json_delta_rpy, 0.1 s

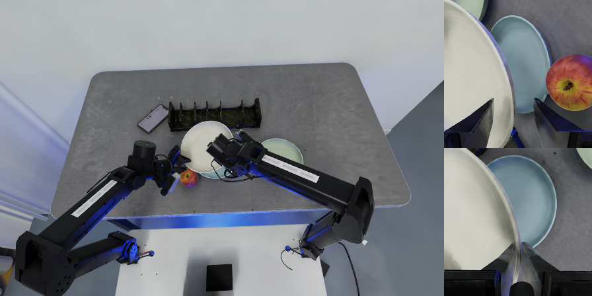R 262 -35 169, 48 14 -87, -53 -74 -41, 5. L 271 109 135, 41 -64 -65, -41 51 -76, 38. Camera -96 -18 889, 49 0 -87, -3 -100 -1

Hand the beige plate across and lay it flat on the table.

{"right": {"grip": 0.00}, "left": {"position": {"x": 0.5, "y": -0.3, "z": -0.4}, "rotation": {"roll": 0.0, "pitch": 0.3, "yaw": 0.0}, "grip": 0.00}}
